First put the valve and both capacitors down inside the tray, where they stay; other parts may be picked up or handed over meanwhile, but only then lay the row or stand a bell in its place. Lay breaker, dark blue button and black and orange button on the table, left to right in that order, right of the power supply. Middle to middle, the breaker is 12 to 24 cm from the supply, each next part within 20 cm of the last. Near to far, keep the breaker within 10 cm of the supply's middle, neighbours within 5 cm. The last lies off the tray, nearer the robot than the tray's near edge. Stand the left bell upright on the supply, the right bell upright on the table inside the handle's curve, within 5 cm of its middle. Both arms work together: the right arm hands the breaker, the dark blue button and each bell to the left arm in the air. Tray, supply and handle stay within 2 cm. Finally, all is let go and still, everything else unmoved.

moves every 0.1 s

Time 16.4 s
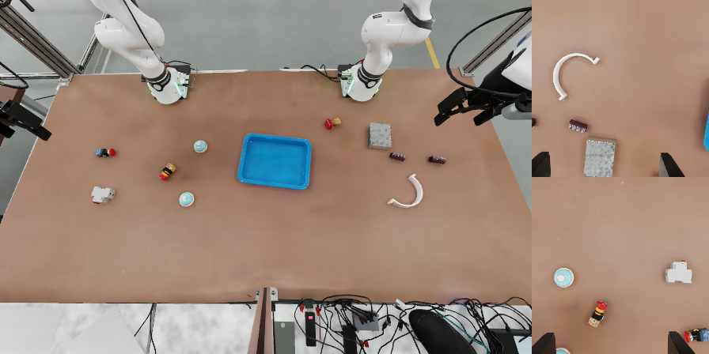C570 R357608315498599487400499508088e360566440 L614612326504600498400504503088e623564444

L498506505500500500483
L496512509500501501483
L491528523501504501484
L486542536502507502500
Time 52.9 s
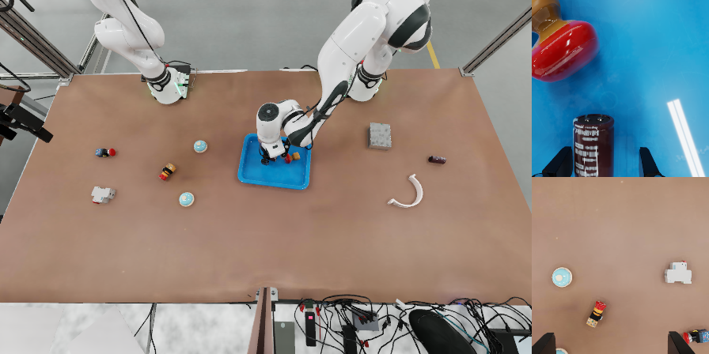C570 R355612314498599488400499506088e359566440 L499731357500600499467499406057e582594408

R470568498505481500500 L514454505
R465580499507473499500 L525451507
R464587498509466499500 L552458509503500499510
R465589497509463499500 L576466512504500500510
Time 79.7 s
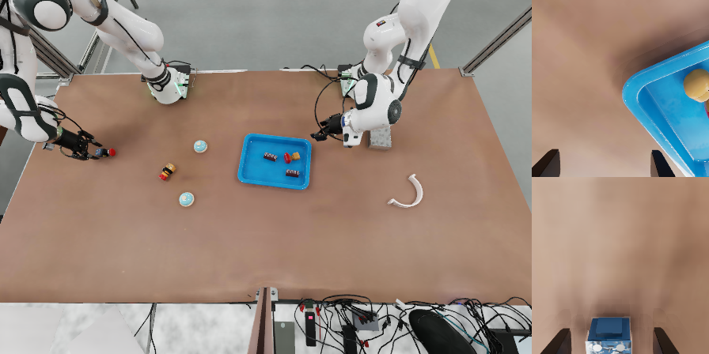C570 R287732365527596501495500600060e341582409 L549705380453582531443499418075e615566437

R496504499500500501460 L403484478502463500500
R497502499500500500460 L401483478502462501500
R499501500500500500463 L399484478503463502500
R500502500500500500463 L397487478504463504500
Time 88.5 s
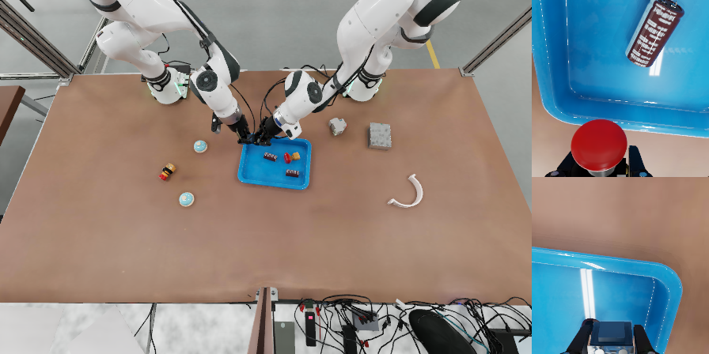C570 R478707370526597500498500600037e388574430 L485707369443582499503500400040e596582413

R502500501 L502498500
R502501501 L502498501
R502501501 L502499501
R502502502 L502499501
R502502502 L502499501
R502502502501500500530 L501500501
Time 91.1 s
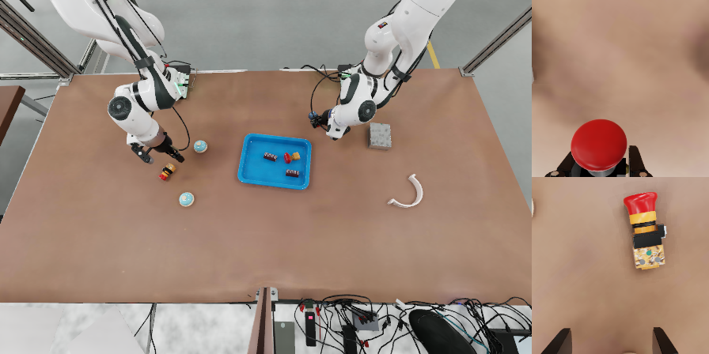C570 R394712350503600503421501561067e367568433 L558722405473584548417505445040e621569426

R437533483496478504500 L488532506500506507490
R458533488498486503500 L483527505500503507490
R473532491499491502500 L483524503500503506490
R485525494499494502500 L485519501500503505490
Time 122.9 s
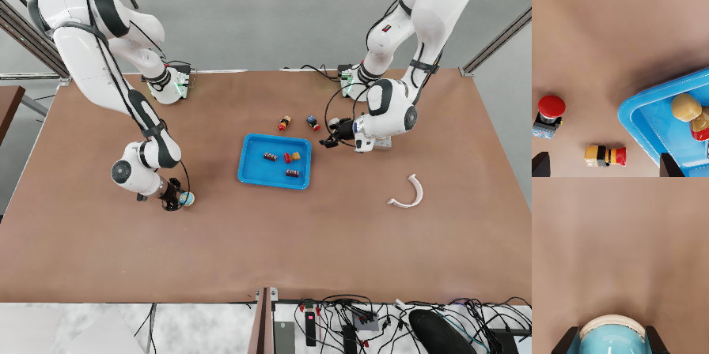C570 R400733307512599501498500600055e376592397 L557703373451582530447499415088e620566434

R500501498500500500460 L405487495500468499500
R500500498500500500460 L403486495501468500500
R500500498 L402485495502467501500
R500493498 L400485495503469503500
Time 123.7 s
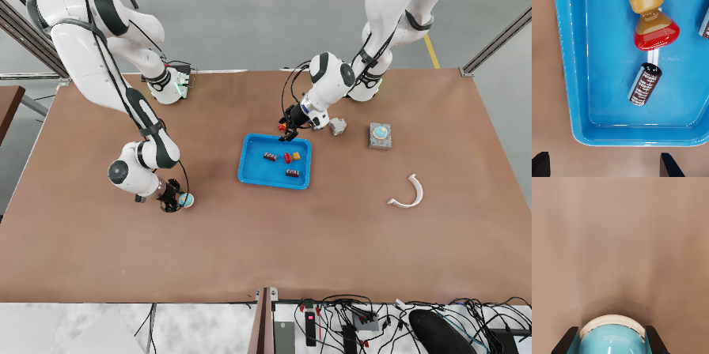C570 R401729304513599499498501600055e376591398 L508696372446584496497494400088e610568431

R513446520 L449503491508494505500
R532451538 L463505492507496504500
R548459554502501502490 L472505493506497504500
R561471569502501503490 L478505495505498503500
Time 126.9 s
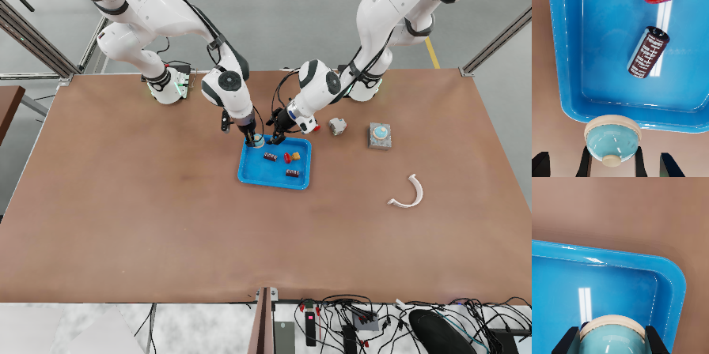C570 R482709369512599501499499600055e394577428 L497697370443582499502500400088e607573421

R499498501
R499498501
hold
hold
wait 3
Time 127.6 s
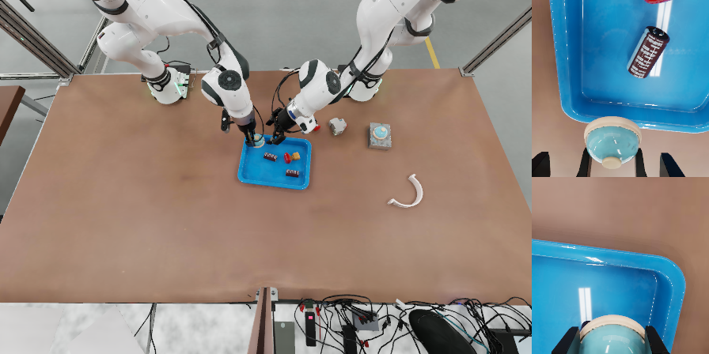C570 R482708369512599501498499600055e394577428 L497697370443582499502500400088e607573421

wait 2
L495503499
L490507499
L486512499
L482516499
L479519497
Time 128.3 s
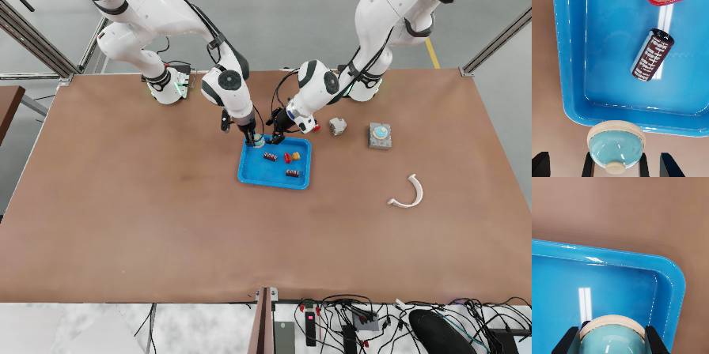C570 R482708369512599501498499600055e394577428 L496698371444583500502501400088e606574420

L476522495
L475524493
L474526493
L476524493
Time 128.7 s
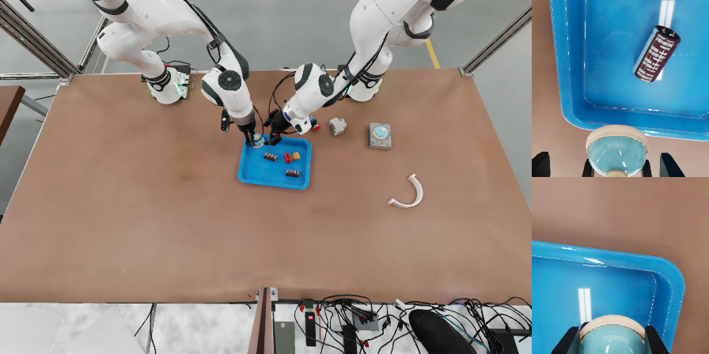C570 R482708370512599501498499600055e394577428 L493702371444583500502501400088e603576418

L478521493
L481516493
L484513493
L486511493
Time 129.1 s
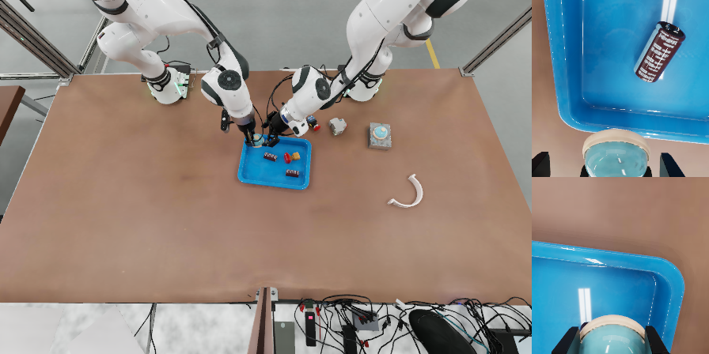C570 R482708370512599501498499600055e394577428 L491704371444583500502502400088e602578415

L487510493
L487510493
L487510493
L489511496499500501460
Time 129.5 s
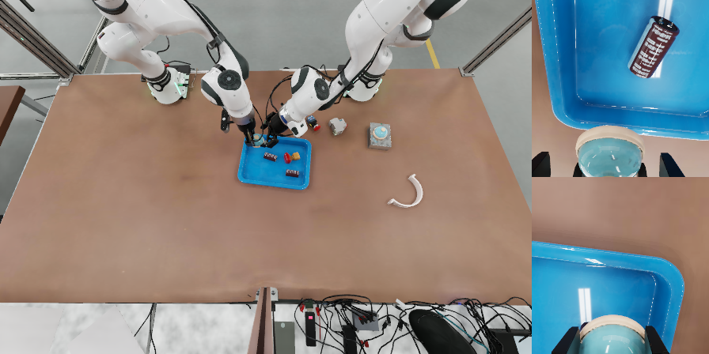C570 R482708370512599501498499600055e394577428 L490704370444583499502500400088e601579414

L492510498500500501460
L495508500501500501460
L499504500501501500460
L501500500500501500460
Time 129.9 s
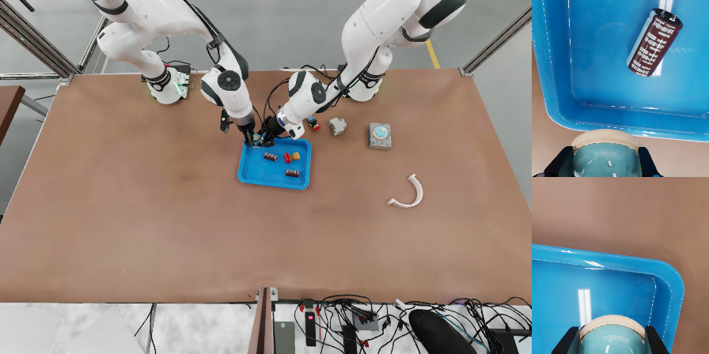C570 R481708370511599501499499600055e394577428 L487707369443582499502500400055e600582411

R503499500 L503499501500501500460
R504499500 L503499501500501500460
R504499500 L503499501
R504499500 L503499501
R504499500 L503499501
R504499500 L503499501
R504499500 L503499501
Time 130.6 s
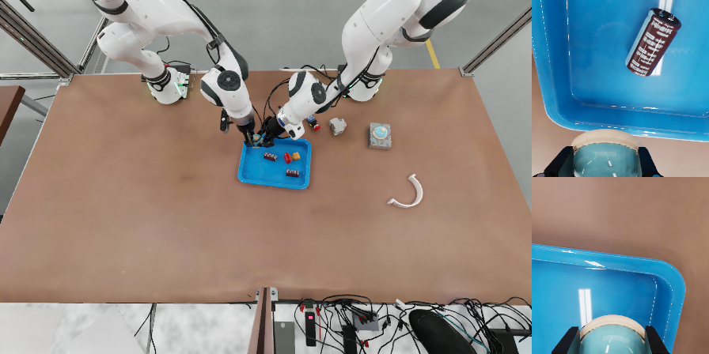C570 R481708369512599501499499600055e394577428 L487707369442582499502500400055e600582411

R504499501 L503499502
R503499501 L502499503
R503500502 L502500503
R502500502 L502500503
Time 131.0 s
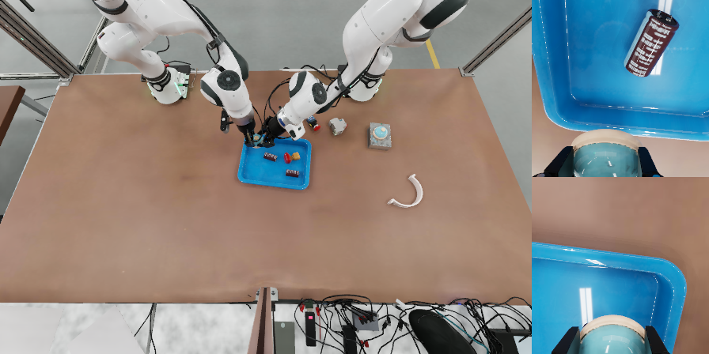C570 R482708369512599501499500600055e394577428 L488707369442582499501500400055e600582411

R502500502 L501500503
R502500501 L501500503
L501500502
L501500502
R502500501500500500530 L501500502
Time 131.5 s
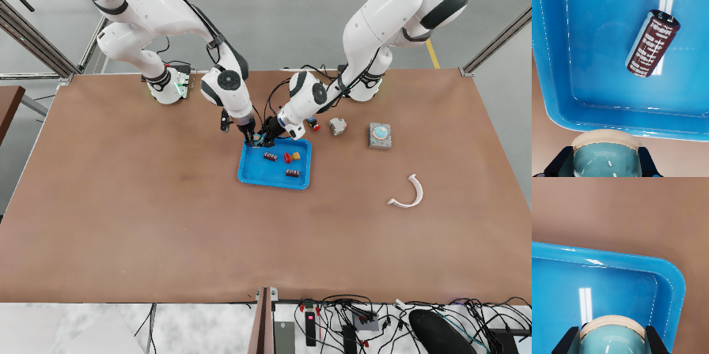C570 R482708369512599501499500600054e394577428 L488707369442582500501500400055e600582410

R502500501500500500530
R502499500500500500530 L501499501
R498500499500500500521 L500498499
R487500495500501501509 L507497498
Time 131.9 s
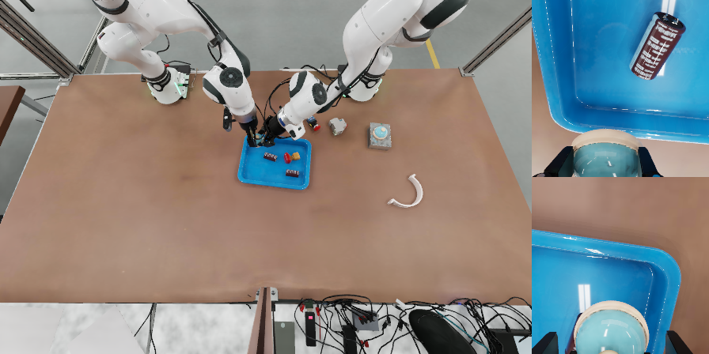C570 R484707371513599500497500600084e394577429 L488708370443582501500501400055e601581410

R478499495 L515497498
R466493495 L534497496
R455488498 L552497494
R436482498 L574497486498500499490
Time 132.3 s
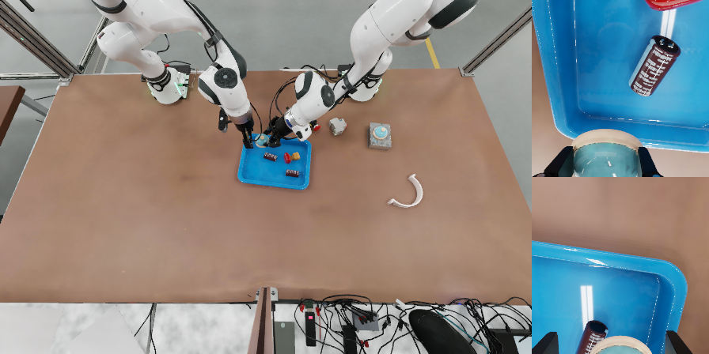C570 R479705368513599499497501600084e391575430 L497708369442581501500502400055e607580410

R421477498 L589498480498501499490
R408475496 L598498475498503498490
R401474494 L599499473499505498490
R400476494502502500500 L597498471499506498490
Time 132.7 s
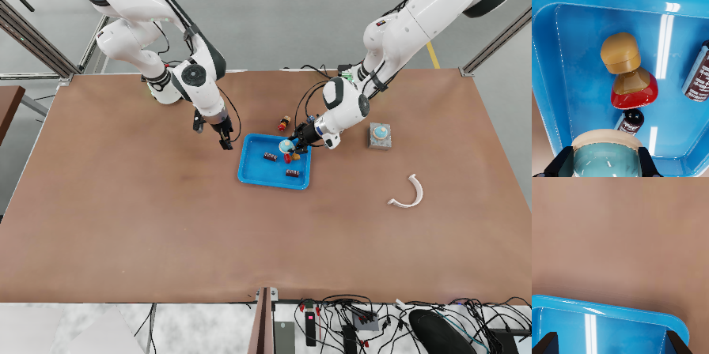C570 R459699363512599499496502600084e380570435 L522709363442581503497502400055e623576412

R402478494502502499500 L594498470498506498490
R415482496502502499500 L591497469498506498490
R427486498502502499500 L590497468498506498490
R447491502503501499500 L591499467498507497490
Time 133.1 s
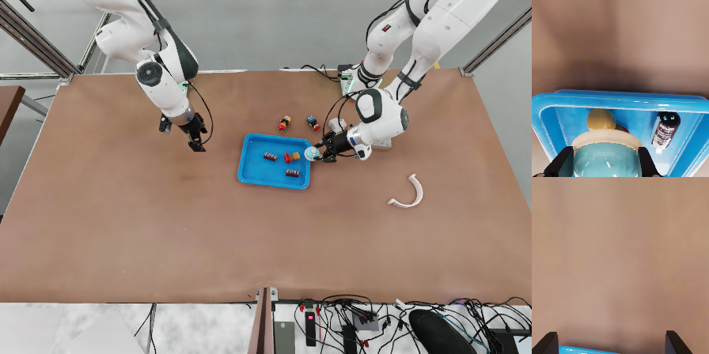C570 R431692357511599499497502600084e368566444 L554709353440580507491502400055e634573419

R461494504503501499500 L593500466498508496490
R475498506 L593499463498508497490
R483500507 L591497460498508498490
R488501508 L591498458498508498490
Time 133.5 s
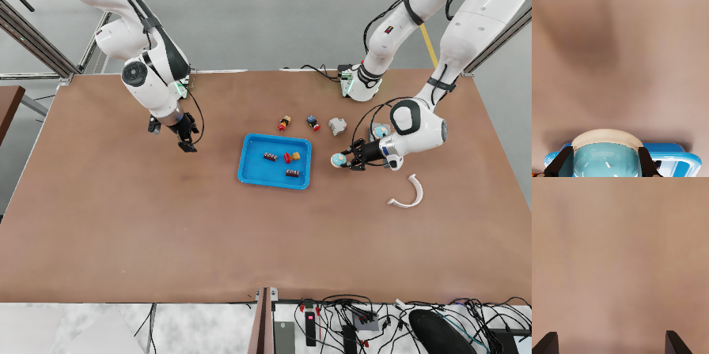C570 R425690356511599499497501600084e365565447 L584710344443581510484501401055e640573421

R491501508 L591499457499508499490
R491501508 L590502457499508499490
R491501508 L589506456500508501490
R491501508 L589510455500508501490
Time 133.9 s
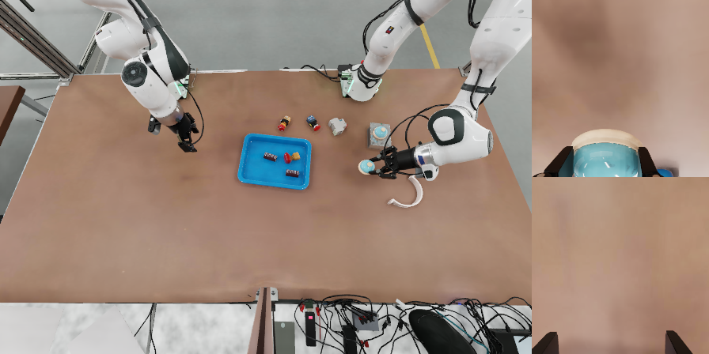C570 R424690357511599500497501600084e365565447 L612708335445583513477500403055e648576419

R491501508 L591513454501508501490
R493500506 L593518453501507501490
R496499505 L594521453501507501490
R499499503 L587530456501505500490
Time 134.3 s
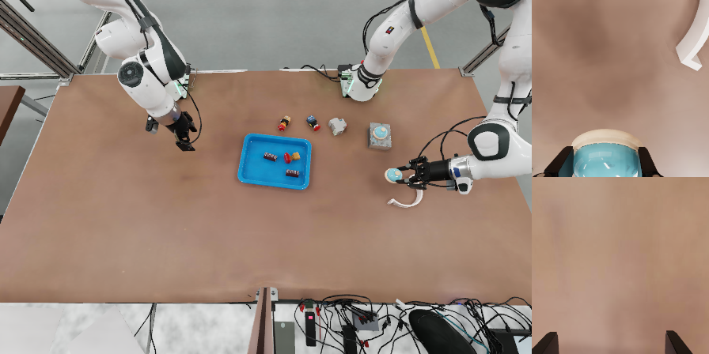C570 R422691358512599501498499600084e364565448 L636708326445582516471499404055e658584413

L580538460501504500490
L557549469501503499490
L538557477502503498490
L520555484502503497490
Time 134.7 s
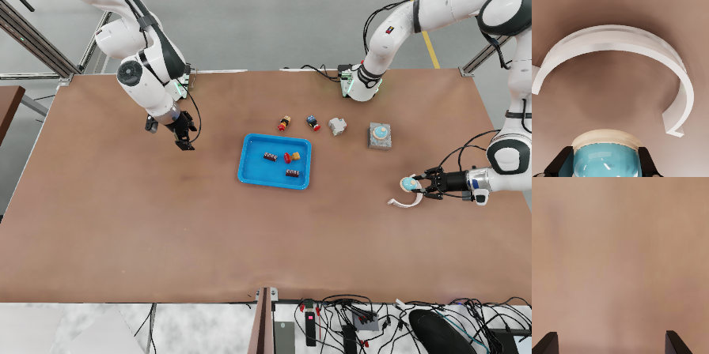C570 R422690359512599501498499600084e363565449 L655718318443580516470498405055e668598406

L510549489502503497490
L508540491502502496490
L510534492501502495490
L513529492500502494490
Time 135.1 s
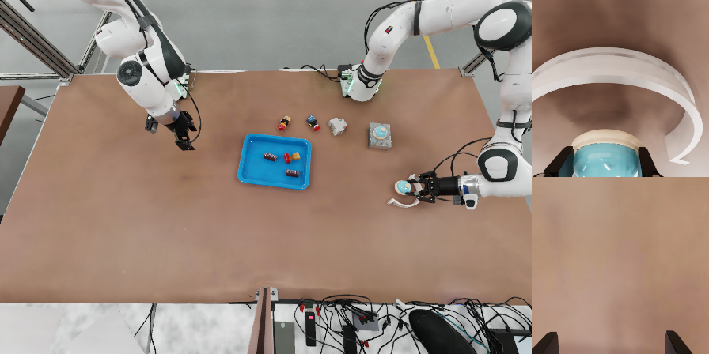C570 R422690359512599501498499600084e363565449 L654726317441579518469499405055e670604402

L513527492500501494490
L513524493500501494490
L512522493500501494490
L511520493500501494490
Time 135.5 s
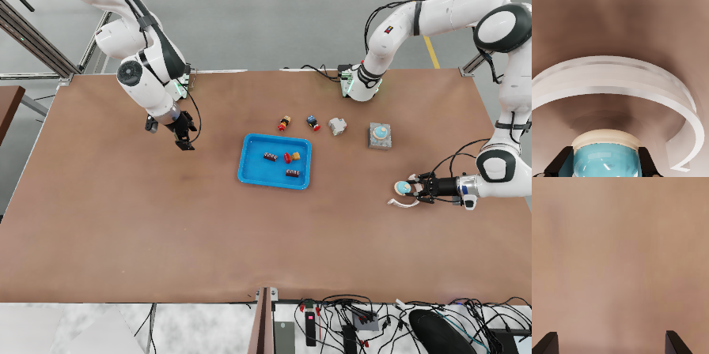C570 R422690359512599501498499600084e363565449 L655727317441579518469498405055e670605402

L511520493500501494490
L511519493500501494517
L511519493500501494517
L508517494501501495517
